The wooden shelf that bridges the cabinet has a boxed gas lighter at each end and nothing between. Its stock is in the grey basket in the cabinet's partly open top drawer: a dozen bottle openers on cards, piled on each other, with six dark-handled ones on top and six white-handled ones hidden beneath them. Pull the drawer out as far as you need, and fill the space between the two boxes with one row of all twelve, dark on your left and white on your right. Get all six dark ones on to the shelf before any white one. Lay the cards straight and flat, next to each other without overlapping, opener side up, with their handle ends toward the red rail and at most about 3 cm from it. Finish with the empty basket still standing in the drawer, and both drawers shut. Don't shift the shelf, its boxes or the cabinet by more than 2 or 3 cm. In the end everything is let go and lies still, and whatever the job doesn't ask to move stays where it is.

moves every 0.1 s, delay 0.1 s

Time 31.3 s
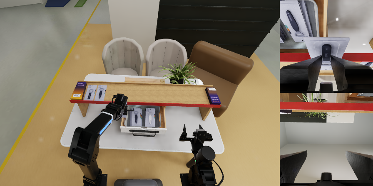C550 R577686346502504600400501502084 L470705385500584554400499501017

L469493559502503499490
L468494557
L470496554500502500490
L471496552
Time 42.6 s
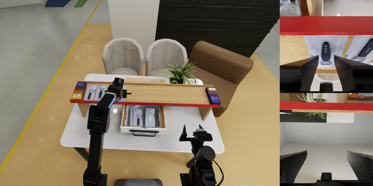C550 R577686346502504600400501502084 L467715424502584555400500503031

L501492495
L501482493
L508475484499500503500
L515475476499499505500
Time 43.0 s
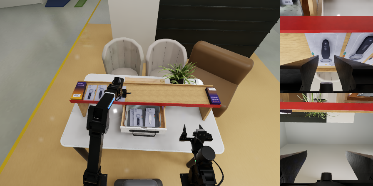C550 R577686346502504600400501502084 L467711422501584554400500503031

L529486463498499509505
L536497455498498512505
L541504451497497514507
L541503450498497515505
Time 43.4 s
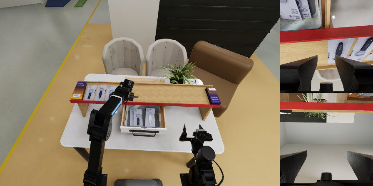C550 R577686346502504600400501502084 L480705408492584553401488504036

L537508454499496514505
L534515457499496513500
L525529469499496509500
L518541479499496507500
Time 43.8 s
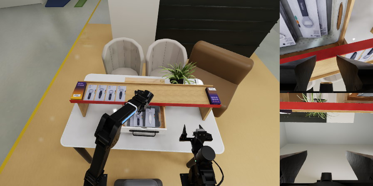C550 R577686346502504600400501502084 L496709391479583552404473504041

L511546490500497504500
L511545495502498502500
L509534498
L507526499
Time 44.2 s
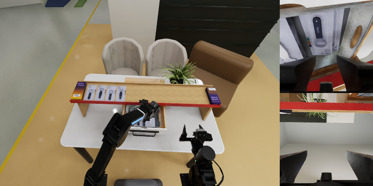C550 R577686346502504600400501502084 L502726386474583550405469503041

L502512500
L499504501
L498500501
L498500500
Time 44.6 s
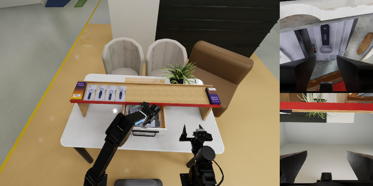C550 R577686346502504600400501502084 L504731386475583550405469502041

L498500500
L498500500
hold
hold
hold
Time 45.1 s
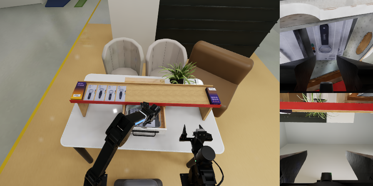C550 R577686346502504600400501502084 L503731386473582551405468502041

hold
L497506496
L495512493
L495517491
L496517492
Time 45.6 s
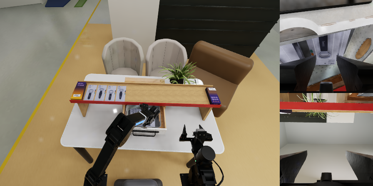C550 R577686346502504600400501502084 L502735384472582550406467502041

L497515496
L498512499
L499507500500500499460
L499504499499500499460
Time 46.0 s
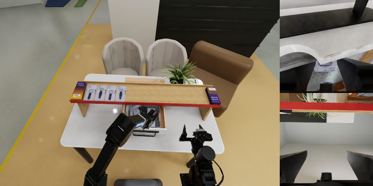C550 R577686346502504600400501502084 L501739382473581552405468501034

L498504498498500500473
L498503498498500500484
L498503498498500500484
L498503498498500500484
L498497498495500496490
L498490499493500491490
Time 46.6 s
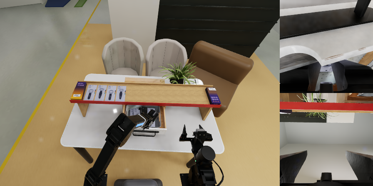C550 R577686346502504600400501502084 L501739382474582551405469501017

L499480500490499486490
L500473500488499484490
L503469500489499483490
L503468499490499484490
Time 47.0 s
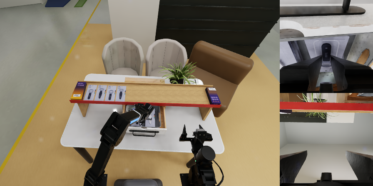C550 R577686346502504600400501502084 L499733382487592538401486501017

L501465485495501489490
L499461473499502494490
L498457474507503497490
L497457479512503498490
